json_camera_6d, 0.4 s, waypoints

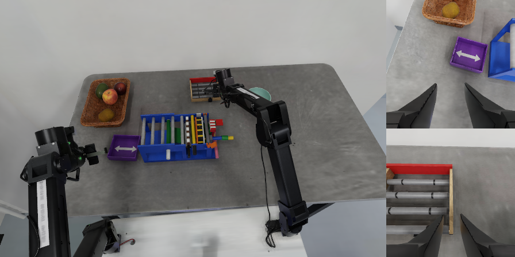R 136 -187 1093, -4 -21 98, 100 -8 2, 22. L -345 86 723, -11 -1 99, 97 -21 11, 35. Camera 865, -1 -57 -82
{"right": {"position": [0.136, -0.187, 1.093], "rotation": [-0.072, -0.975, -0.210, 0.997, -0.079, 0.021], "gripper": 0.022}, "left": {"position": [-0.345, 0.086, 0.723], "rotation": [-0.210, -0.977, -0.033, 0.971, -0.213, 0.108], "gripper": 0.035}}

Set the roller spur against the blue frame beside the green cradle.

{"right": {"position": [0.134, -0.197, 1.116], "rotation": [-0.059, -0.967, -0.248, 0.997, -0.068, 0.028], "gripper": 0.030}, "left": {"position": [-0.346, 0.087, 0.723], "rotation": [-0.211, -0.977, -0.033, 0.971, -0.213, 0.109], "gripper": 0.034}}
